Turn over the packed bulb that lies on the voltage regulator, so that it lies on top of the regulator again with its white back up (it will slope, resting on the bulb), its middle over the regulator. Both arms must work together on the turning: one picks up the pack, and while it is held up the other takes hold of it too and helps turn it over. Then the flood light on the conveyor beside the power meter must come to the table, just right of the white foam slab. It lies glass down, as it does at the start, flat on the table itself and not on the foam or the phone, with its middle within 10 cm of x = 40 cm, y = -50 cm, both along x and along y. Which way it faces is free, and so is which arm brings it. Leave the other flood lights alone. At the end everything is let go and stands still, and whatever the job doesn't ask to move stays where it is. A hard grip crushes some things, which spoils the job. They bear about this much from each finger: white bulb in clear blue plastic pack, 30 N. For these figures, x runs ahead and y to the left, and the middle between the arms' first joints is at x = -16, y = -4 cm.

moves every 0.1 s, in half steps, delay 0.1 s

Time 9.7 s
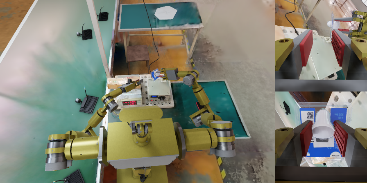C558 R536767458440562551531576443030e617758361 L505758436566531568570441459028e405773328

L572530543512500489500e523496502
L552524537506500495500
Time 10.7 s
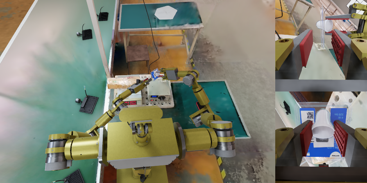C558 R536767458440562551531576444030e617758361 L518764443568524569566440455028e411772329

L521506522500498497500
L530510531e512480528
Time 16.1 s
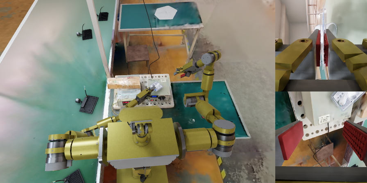C558 R574751441461590519412457522058e601733380 L529781433568522570484597484004e404772331

R528474478441582490500
R526476477445580484500
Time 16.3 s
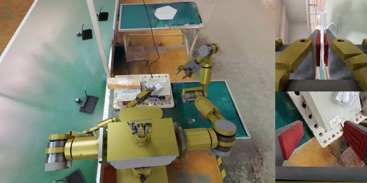C558 R577750439467594512420466550058e597726383 L529781433568522570484597484004e405772330

R526478477449578479500 Le513508485
R519484484467556484500 Le517508480
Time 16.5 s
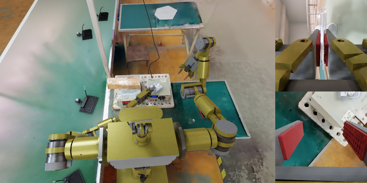C558 R580748437476597500439485578058e594717386 L529781433568522570484597485004e406773329

R512488489479536488500
R505494496490518493500
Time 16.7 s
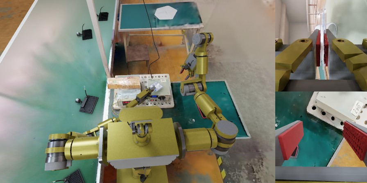C558 R582746435481598493455497589058e592712387 L529781433568522570485598484004e407773328

hold
hold
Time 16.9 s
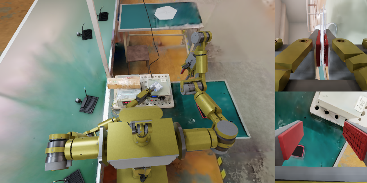C558 R582746435482598491459501591058e592710387 L529781433568522570485598484004e407773328

hold
hold
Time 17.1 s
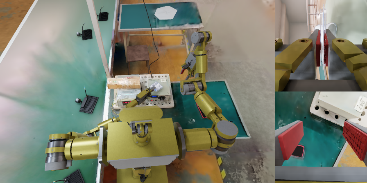C558 R582746435482598491459501591058e592710387 L529781433568522570484598484004e407773327

hold
hold
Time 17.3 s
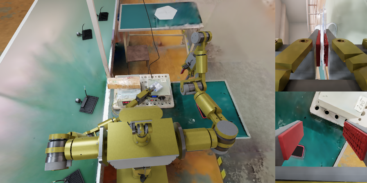C558 R582746435482598491459501591058e592710387 L529781433568522570484598484004e407773327

L500500500500500500523
L500500500500500500523
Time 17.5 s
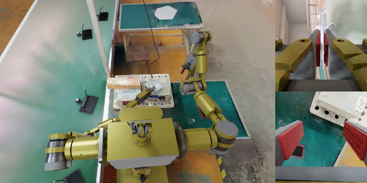C558 R582746435482598491459501591058e592710387 L529781433568522570484598484007e407773327

L500500500500500500517
hold
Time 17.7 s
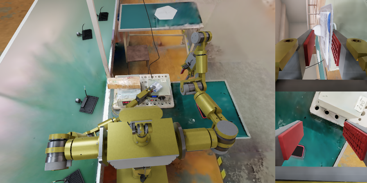C558 R582746435482598491459501591058e592710387 L529781433568522570484597484026e407773327

hold
hold
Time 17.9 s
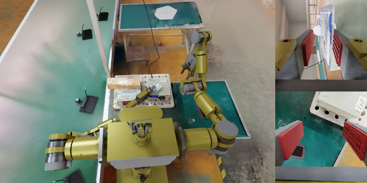C558 R582746435482598491459501591058e592710387 L529781433568522570484597484026e407773327

hold
L495498494
L488496486
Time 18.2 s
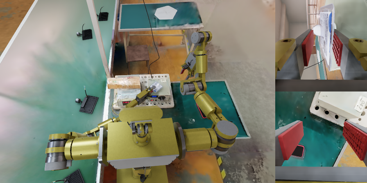C558 R582746435482598491459501591058e592710387 L529781433568522570485598484026e407774327

L477488474
L467486464
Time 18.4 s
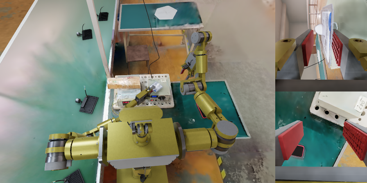C558 R582746435482598491459501591058e592710387 L527780431568522570485598484026e405774326

L452470464497500498500e461514472
L435464467494498498500e456512472
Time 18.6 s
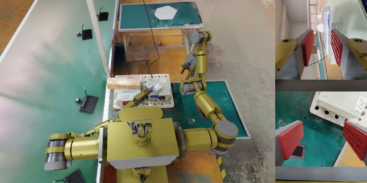C558 R582746435482598491459501591058e592710387 L521777426568522569485597484026e399776323

L413456492480492493500
L394450518468486487500
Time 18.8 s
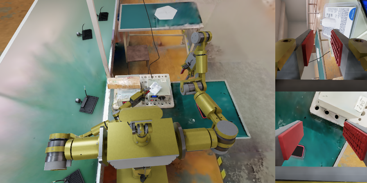C558 R582746435482598491459501591058e592710387 L514774424567525570487597478026e395776323

L389460549460482484500e465478536
L388480575455478483500e483472545
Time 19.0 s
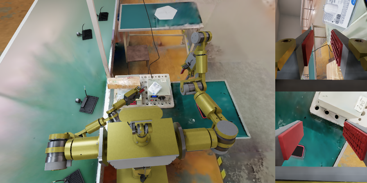C558 R582746435482598491459501591058e592710387 L502771427564532570493593464026e389774326

L386484571458476483500
L379484561462474485500
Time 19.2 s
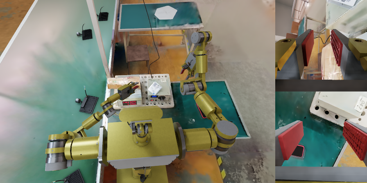C558 R582746435482598491459501591058e592710387 L490769435560540569503585448026e386771331

L371492544464474485540
L363490535466474486540
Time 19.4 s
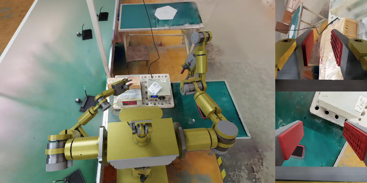C558 R582746435482598491459501591058e592710387 L473768442555548568516574434036e381766336

L361492524468472487529
L359494513468470487510
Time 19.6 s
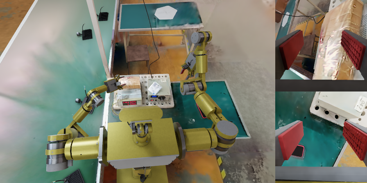C558 R582746435482598491459501591058e592710387 L458767445551555567527563427064e375763337

L357494505468468487500
L357494498469466488500
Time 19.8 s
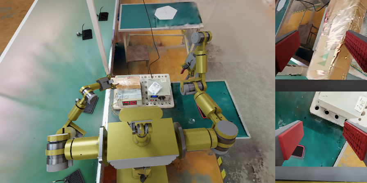C558 R582746435482598491459501591058e592710387 L446768445547560565536554424065e371761338

L363500487471466489500
L366504479472466488500
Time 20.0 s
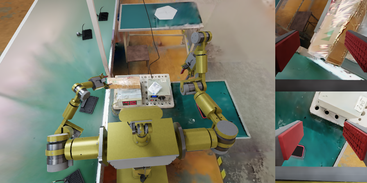C558 R582746435482598491459501591058e592710387 L427768443540567563551540424065e365758337

L367508470472462488500
L366512462471460489500
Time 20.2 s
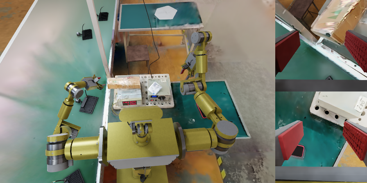C558 R582746435482598491459501591058e592710387 L416769441536571561561532427065e362757336

L370522455471458489500
L376530454472456490500
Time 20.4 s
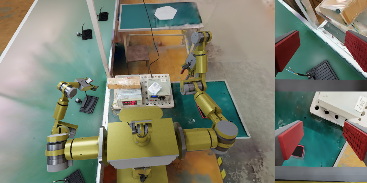C558 R582746435482598491459501591058e592710387 L398771435528578557576518437065e357756334

L389546453474456492500
L394562450476454493500
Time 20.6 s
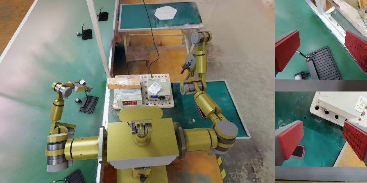C558 R582746435482598491459501591058e592710387 L389774431523581554583512446065e356756332

L403582457479458495500
L415592465482462495500e516534460
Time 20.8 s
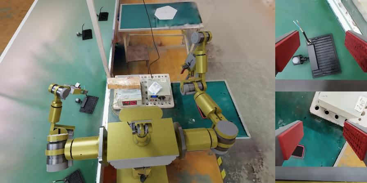C558 R582746435482598491459501591058e592710387 L378781426517585550592505460065e355758328

L432604474486474495500e521538453
L447608485492484497500
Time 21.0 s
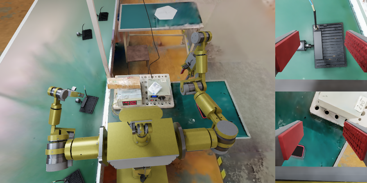C558 R582746435482598491459501591058e592710387 L368792423511588547596502472065e356761323

L466584489496492499500
L483558493
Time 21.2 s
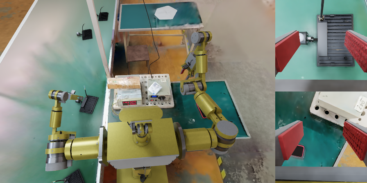C558 R582746435482598491459501591058e592710387 L363803421510589545597501477065e357764319

L492528497
L498510496
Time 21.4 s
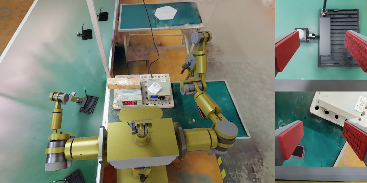C558 R582746435482598491459501591058e592710387 L362808421510589544597501477065e358765316

hold
hold
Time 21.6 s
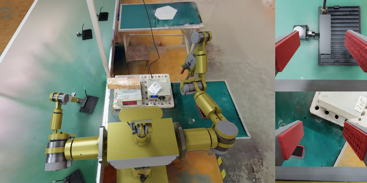C558 R582746435482598491459501591058e592710387 L361809421510589544597501478065e358766316

L502512501
L503526500501500498500
L508550499502500497500
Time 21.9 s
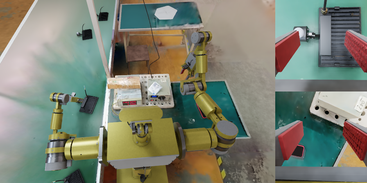C558 R582746435482598491459501591058e592710387 L362810421510589545597501477065e359767314

L510568500501500496500
L510568497
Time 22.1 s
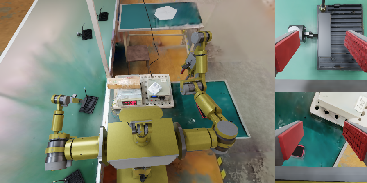C558 R582746435482598491459501591058e592710387 L363816422511588546597500477065e360768312

L507560497500500497500
L504546498
